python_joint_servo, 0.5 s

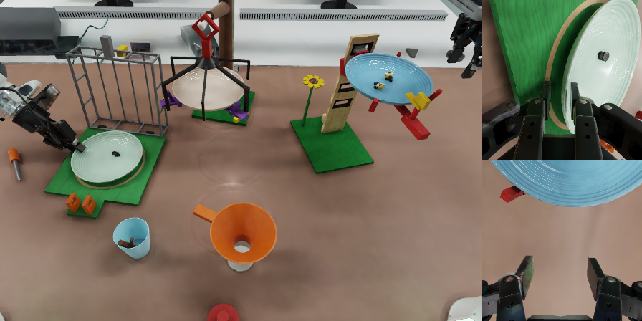R joints -7 -16 5 -125 2 110 -95, 479 -524 341, 1 0 -100, 100 10 1, 54. L joints -25 37 35 -116 -65 104 67, 499 452 34, -18 -68 -71, -17 -69 71, 20. Camera -134 6 728, 65 -4 -76, -2 -100 3
right.servo_j([-0.117, -0.281, 0.096, -2.184, 0.036, 1.918, -1.666])
right.gripper.move(0.054)
left.servo_j([-0.443, 0.647, 0.615, -2.030, -1.129, 1.820, 1.162])
left.gripper.move(0.020)

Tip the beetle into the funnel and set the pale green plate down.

left.servo_j([-0.455, 0.631, 0.618, -2.053, -1.131, 1.830, 1.164])
